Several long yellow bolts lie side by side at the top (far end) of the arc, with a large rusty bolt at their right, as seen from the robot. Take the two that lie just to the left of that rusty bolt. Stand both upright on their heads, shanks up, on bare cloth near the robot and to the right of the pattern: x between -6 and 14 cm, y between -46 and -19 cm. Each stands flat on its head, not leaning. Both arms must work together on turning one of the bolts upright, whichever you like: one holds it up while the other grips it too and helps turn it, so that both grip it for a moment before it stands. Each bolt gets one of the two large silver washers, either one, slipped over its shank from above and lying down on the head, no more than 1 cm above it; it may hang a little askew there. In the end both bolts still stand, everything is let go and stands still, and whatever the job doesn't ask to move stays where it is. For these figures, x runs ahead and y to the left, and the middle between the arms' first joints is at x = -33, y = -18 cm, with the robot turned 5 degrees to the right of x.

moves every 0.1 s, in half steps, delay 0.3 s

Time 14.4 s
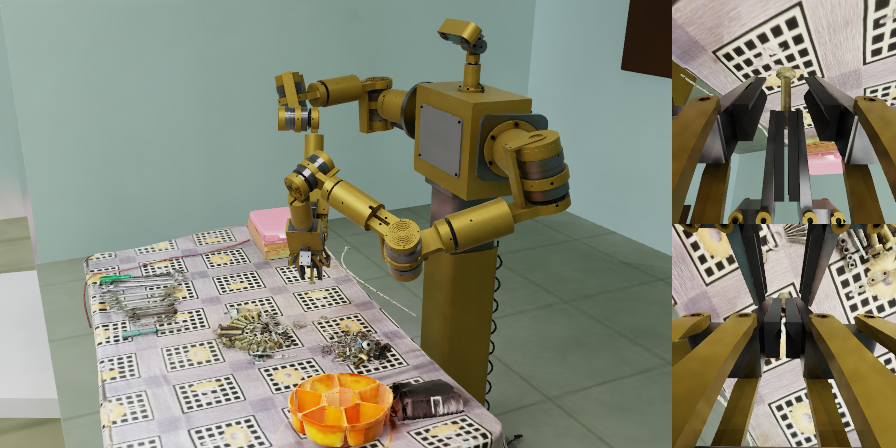C520 R488686686498597475401501510003e473602775 L488691683506582557400501510034e538632598

R504500502 L476458458487510513500
R515500509506500501498 L463472461480518519500
R523500515508500501498 L453486461472526526500
R540500521512498498498 L439502460461536534500
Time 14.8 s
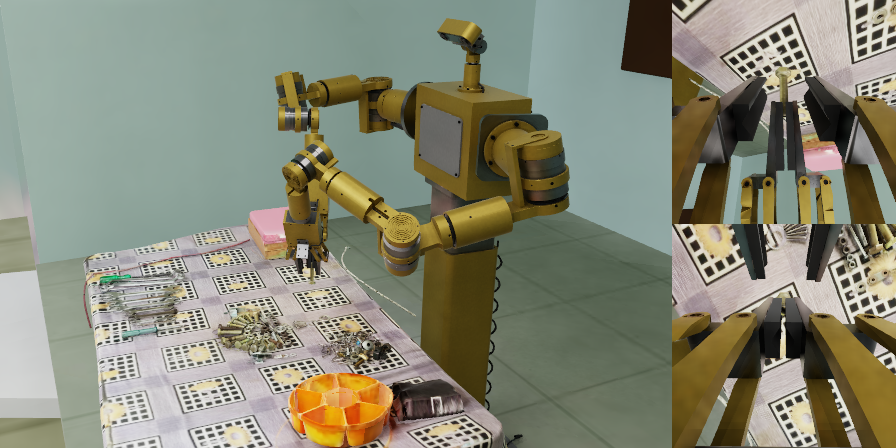C520 R488686686498597475401501510003e474602774 L486685677505584555401497513034e537627597

R551502531516500497498 L427514454454544542500
R558508533519500498498 L417532449447550549500
R562512535520498499498 L411550441442554552500
R555522533517498499498 L411560441439556552500
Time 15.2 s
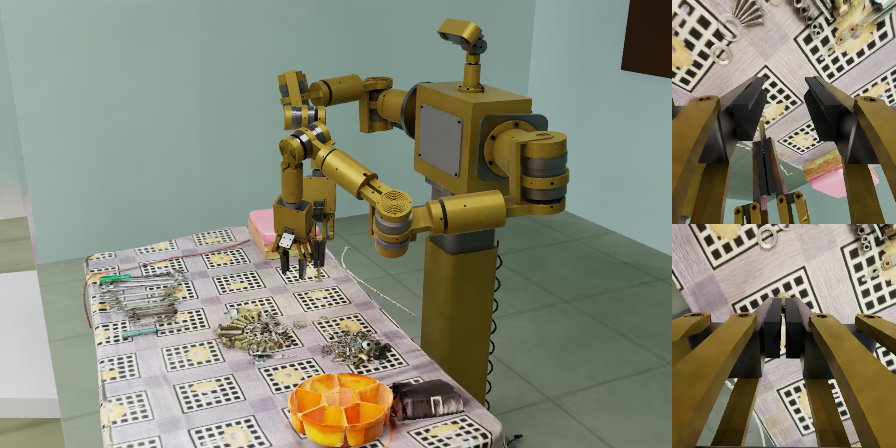C520 R494687691499598482401501510003e476601771 L475684667495594533409482538034e533618602

R547530526514498499498e527528476 L415568440441556551500
R532536518509500498498e517534483 L427562446449548544500
R528538509506500498498 L437554448453542538500
R511532507 L453536458463534530500
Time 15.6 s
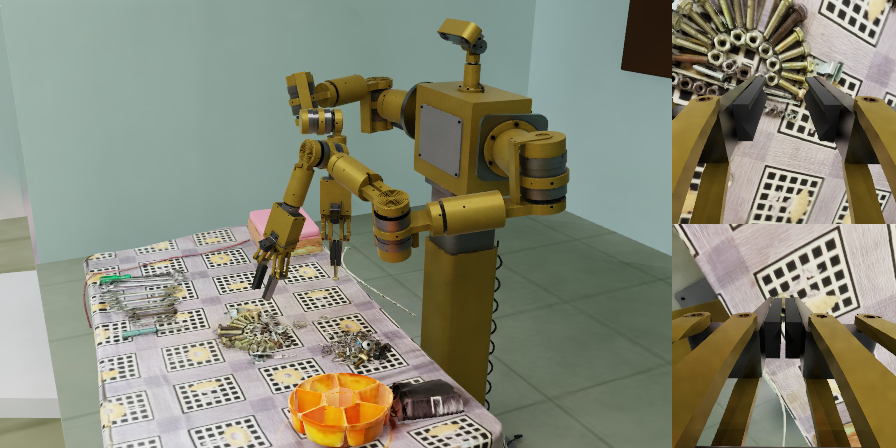C520 R504690698499600496400500510003e483602765 L454693655463593500443477579034e533620606

R507526502 L465524464472524523500
R501518502 L474514475481516515500
R501512502 L482508481485512510500
R500506500 L491502489491506505500
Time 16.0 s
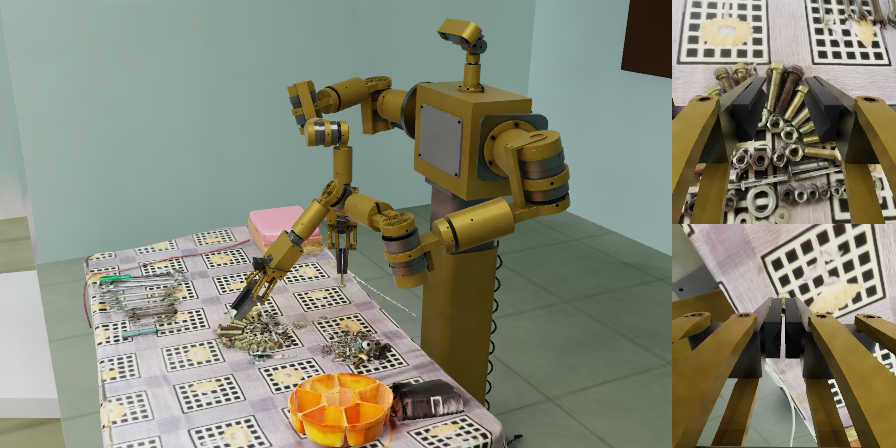C520 R508696700500600500401500510002e485607763 L441701647437576488473492596034e537629601

L499502496e506512498
Le504510499
hold
hold
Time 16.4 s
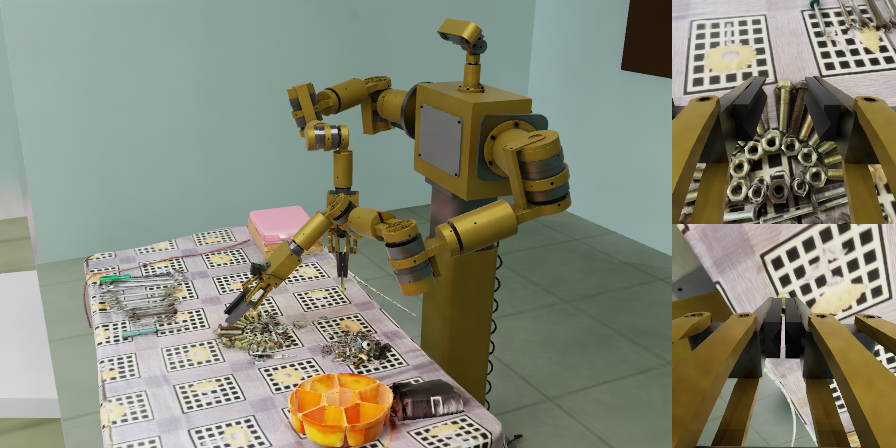C520 R508698700500600500401500510002e485608763 L438702643431571486480500598034e538632598

hold
R500502500 L496502498501500502466
R500506500 L493506498500500500466
R501512502 L488514494500500500478
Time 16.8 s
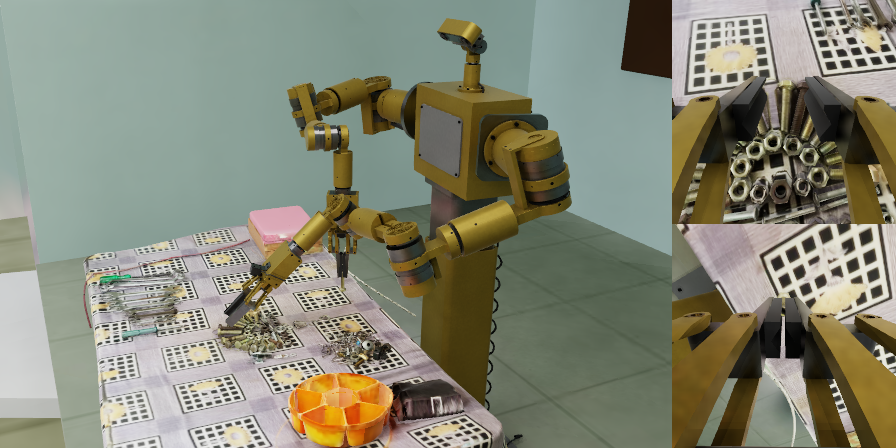C520 R508698700500600500401500510002e485608763 L438702643431571486480500598034e538633598

R501514502 L481518495
R500514500 L488522494
R500512500 L493522498
R500508500500500500528 L494516499
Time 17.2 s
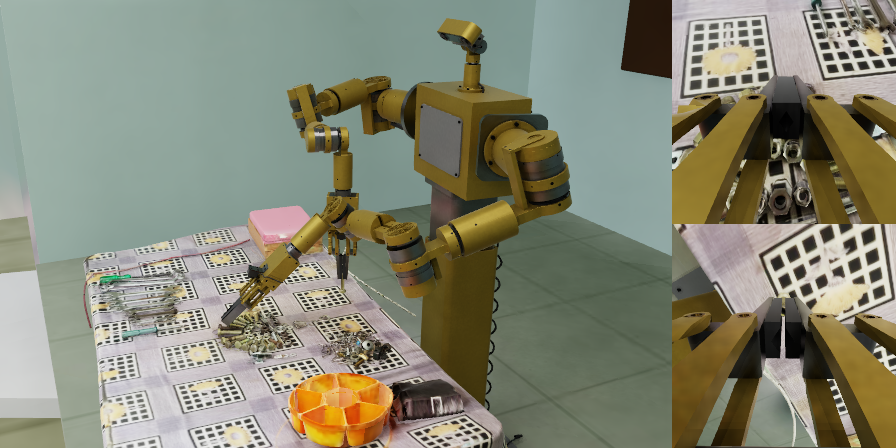C520 R508700700500600500401500510002e485609763 L435705642431571487480499598000e539634599

R500504500500500500528 L493510498
R500502500500500500522 L482504497
R500500500500500500506 L472502494
R500488500 L460500492
